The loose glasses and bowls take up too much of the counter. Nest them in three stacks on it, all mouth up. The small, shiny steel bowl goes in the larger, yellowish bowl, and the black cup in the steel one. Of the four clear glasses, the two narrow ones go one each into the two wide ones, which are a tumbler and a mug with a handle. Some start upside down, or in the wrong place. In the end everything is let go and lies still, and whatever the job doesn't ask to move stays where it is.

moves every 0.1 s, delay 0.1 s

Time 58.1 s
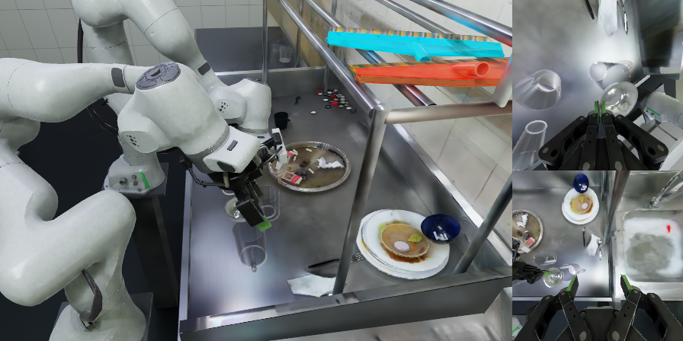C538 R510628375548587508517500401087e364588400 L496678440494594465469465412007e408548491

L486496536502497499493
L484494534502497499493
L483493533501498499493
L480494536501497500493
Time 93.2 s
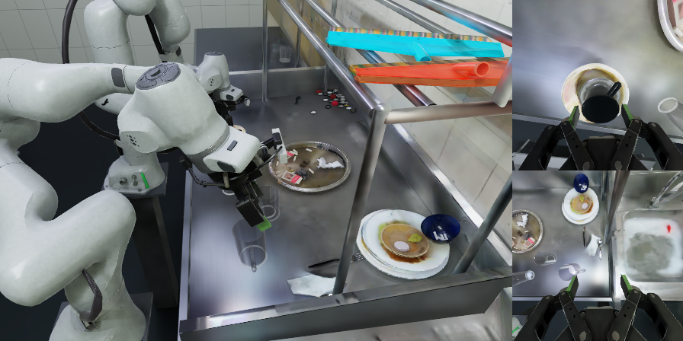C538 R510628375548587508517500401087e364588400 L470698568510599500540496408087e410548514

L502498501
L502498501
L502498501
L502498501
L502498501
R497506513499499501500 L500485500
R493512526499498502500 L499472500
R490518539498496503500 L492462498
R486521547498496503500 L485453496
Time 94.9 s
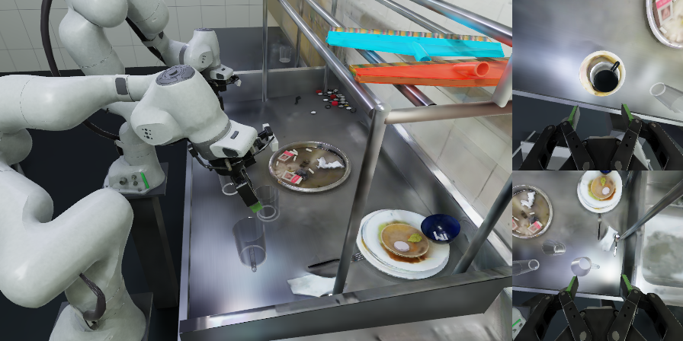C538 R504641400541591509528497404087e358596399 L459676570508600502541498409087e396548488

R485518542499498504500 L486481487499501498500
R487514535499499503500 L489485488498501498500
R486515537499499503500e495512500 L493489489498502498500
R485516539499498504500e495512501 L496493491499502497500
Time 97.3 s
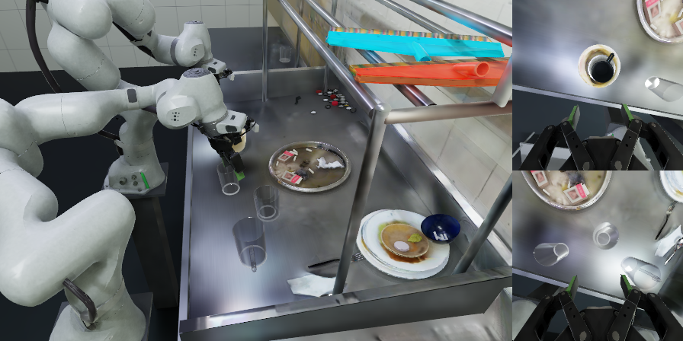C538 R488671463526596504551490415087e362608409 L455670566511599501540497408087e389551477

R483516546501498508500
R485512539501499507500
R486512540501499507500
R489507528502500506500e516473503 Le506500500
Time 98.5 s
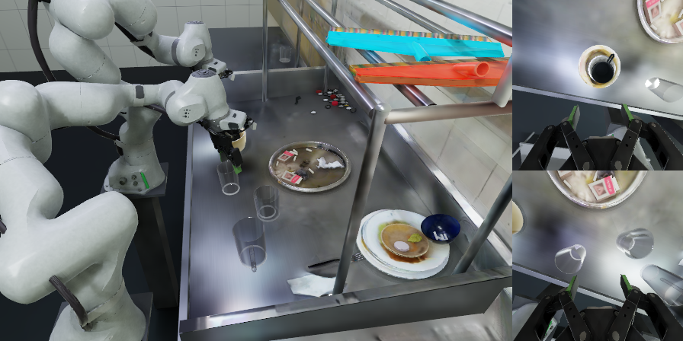C538 R483681482520598504556492418087e371599414 L455670566511599501540497408087e390551477

R487502514500499505500
R490504514501499504500e517475497 Le501500500
R495504512e516481499 Le500500500
R500504508
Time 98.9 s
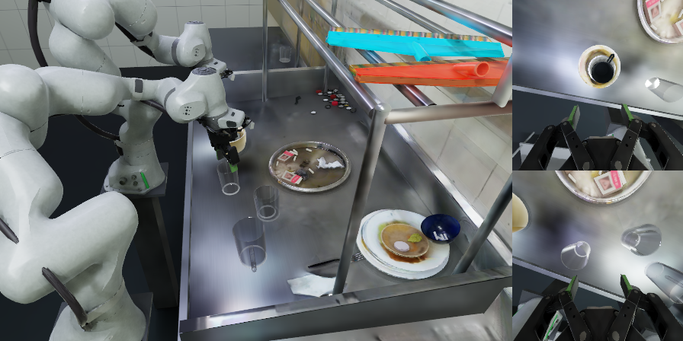C538 R480681485515599505557495418087e375590412 L455670566511599501540497408087e390551477

R502503504e510491501 Le501500500
R502503502e509491500 Le501500500
R502503500e510488498 Le501500500
R502502500e512486497 Le500500500
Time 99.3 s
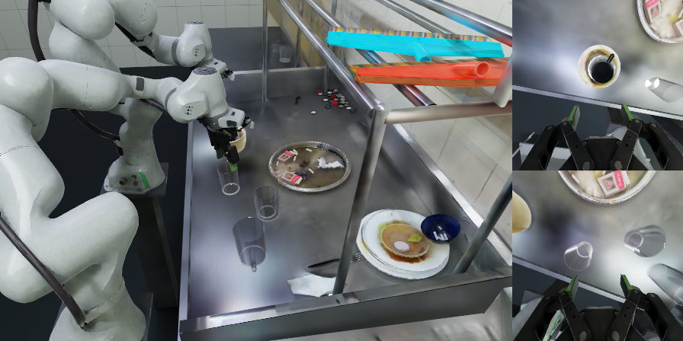C538 R479681486515599505557495418087e379585411 L455670566511599501540497408087e390551477

R501502499e513485497 Le500500500
R501502499e514484496 Le500500500
R501502498e514484496 Le500500500
R498508510498499502500
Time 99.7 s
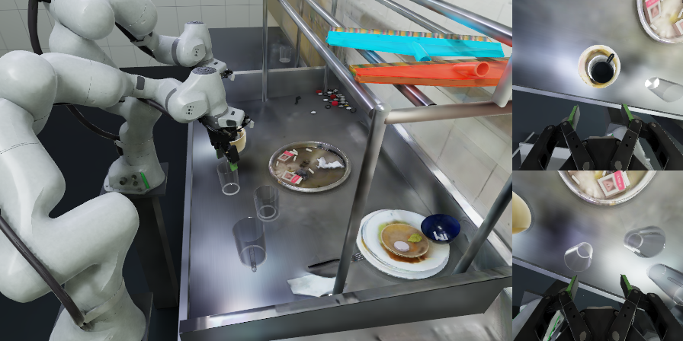C538 R480681487516599505557495418087e382581410 L455670566511599501540497408087e390551477

R497508510e514494504 Le501500500
R499506509e514494503 Le501500500
R502503505e513492500 Le501500500
R502501502e512489497 Le501500500
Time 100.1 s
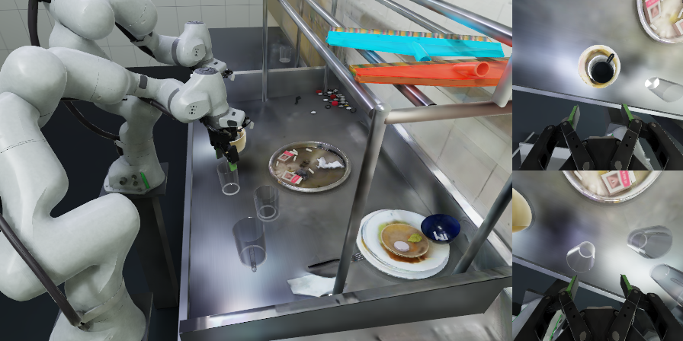C538 R479683489514599504558495419087e387578410 L455670566511599501540497408087e390551477

Re513487495 Le500500500
Re513486494 Le500500500
R497506509500499500500
R497506509e512496502 Le501500500
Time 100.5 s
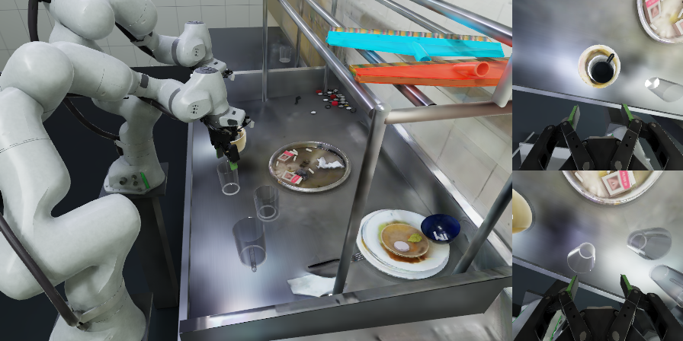C538 R479682490514599504558495419087e391574409 L455670566511599501540497408087e390551477

R499506507e512496501 Le501500500
R501504503e513494500 Le501500500
R502503500e513492498 Le501500500
R501502499e514491496 Le500500500
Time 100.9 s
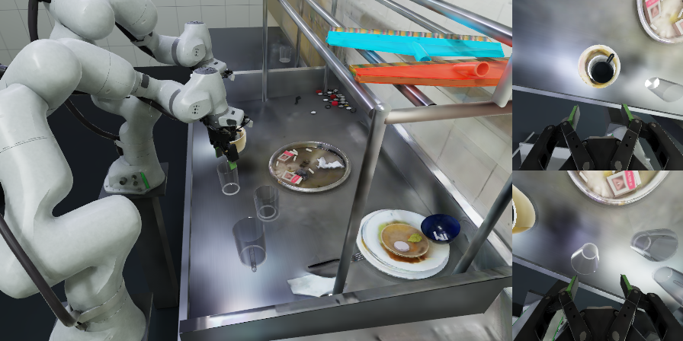C538 R478684492514599504559495419087e394572409 L455670566510599501540497408087e390551477

R499506506499499501500
R499506505e512498503 Le501500500
R500506504e512498502 Le501500500
R501504502
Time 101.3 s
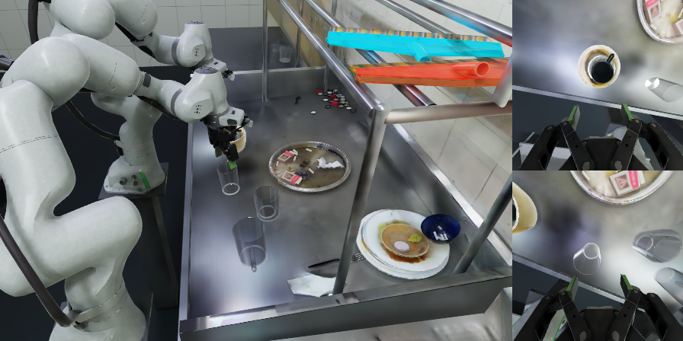C538 R477684494512599505560496420087e398570408 L455670566511599501540497408087e390551477

R501504500
R500503499
R501504498
R501504498
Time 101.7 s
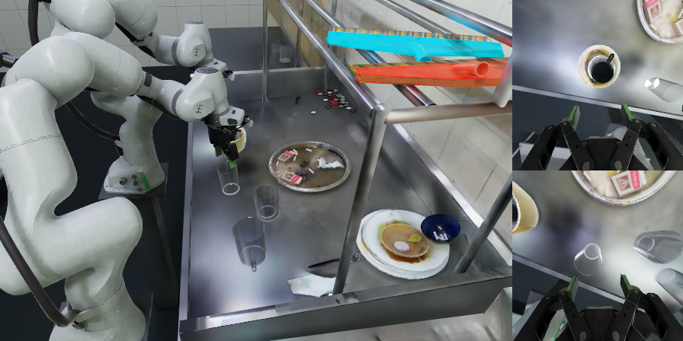C538 R477684494512599505560496420087e400569408 L455670566511599501540497408087e391551477

R502504498
R502503498
R503502498
R502502499
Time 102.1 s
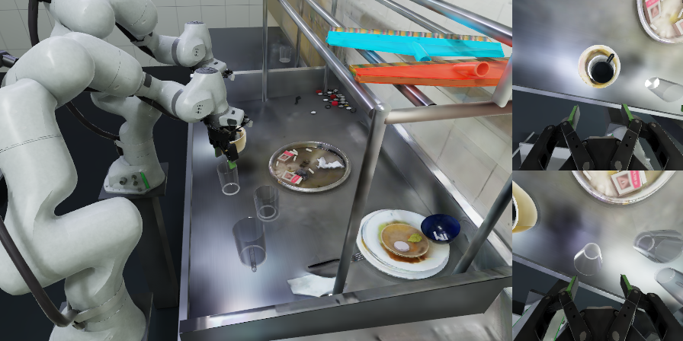C538 R477685494512599504560496420087e400569408 L455670566511599501540497408087e391551477

R502502499
R502502499
R501502499
R501502499
R501502499
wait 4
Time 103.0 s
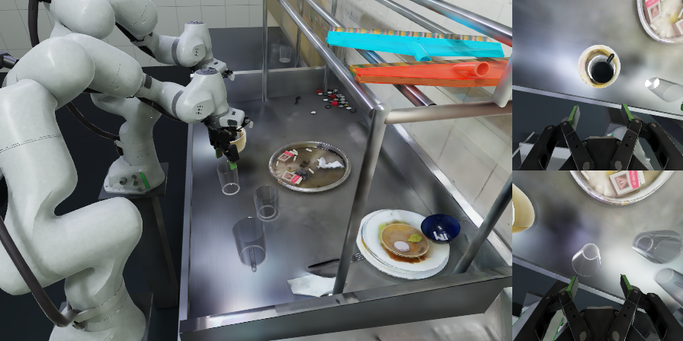C538 R478685494513599503560495420087e400570409 L455670566511599501540497408087e391551477

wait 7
R498500505498500503500 L507498508
R497502508496500505500 L515496516
R496503512495500507500 L525493526
R498505515494499508500 L533493533
R501506515495499507500 L533497533
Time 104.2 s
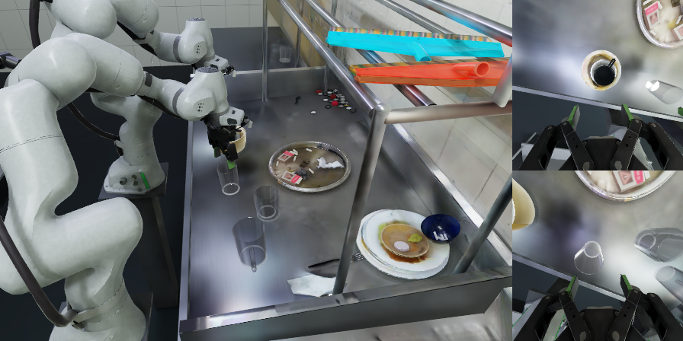C538 R476685495509600501560495420087e401571410 L458667569512599503540498408087e392551478

R502507514495499506500 L532500533497500502500
R502507512495499506500 L527503531497500503500
R500507511496499505500 L524504528498499503500
R500506510496499505500 L520504524498499504500
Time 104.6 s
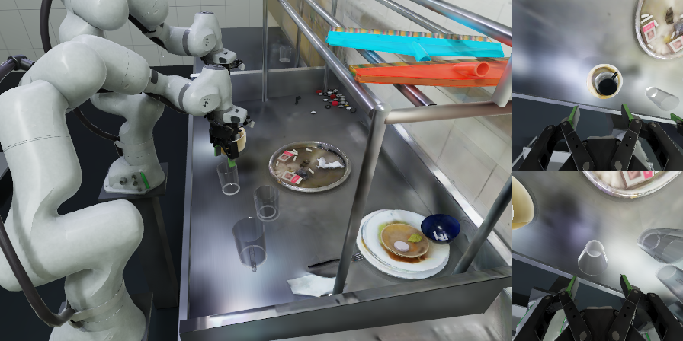C538 R476686497505600497561494421087e404573413 L467664577513599502539497408087e397548487

R500505509497500505500 L516505520499499504500
R499505509497500505500 L513505517499499504500
R500504509498500505500 L510505515499499503500
R499504509498500505500 L509506514499498503500
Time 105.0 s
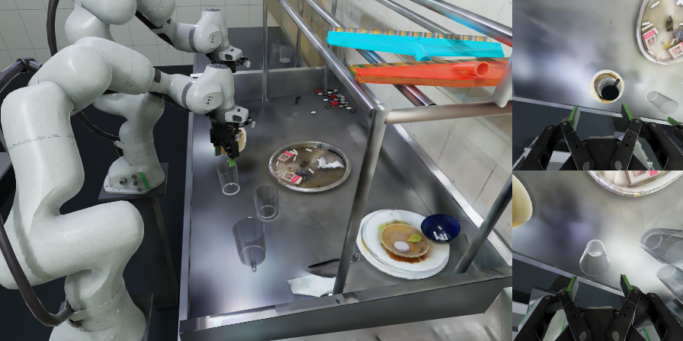C538 R475687499502600494561494421087e405576415 L471663582513599501539496408087e400547493

R499505509498500505500 L508506513499498503500
R499505509498500505500 L508506513499498503500
R499505509498500505500 L507507513499499503500
R499505508499500504500 L505508511500499504500
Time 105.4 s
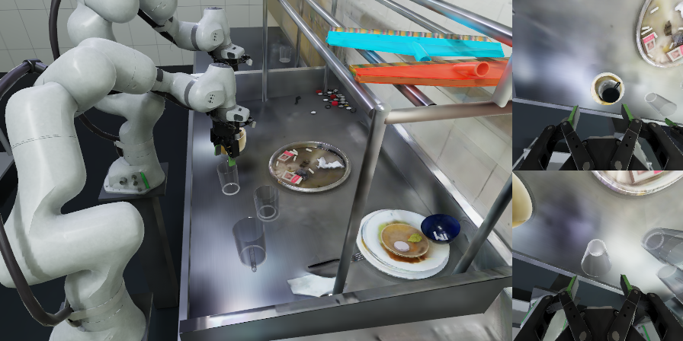C538 R475687500500600492562493422087e406577417 L473662584513599501539496408087e401547496

R499504506499500503500 L503509509500499504500
R499504505500500503500 L502509507500499504500
R498503505500501503500 L502509507500499503500
R498503504500501503500 L501508507500498503500
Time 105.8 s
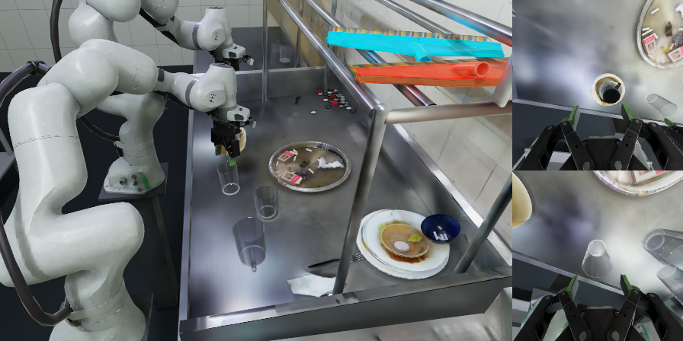C538 R475688500500600491562493422087e407578418 L474662584513599501539496408087e402547497

R499503504500501503500 L501508507499498503500
R500502504 L502508506
R500502503 L502506505
R500501502 L502504503
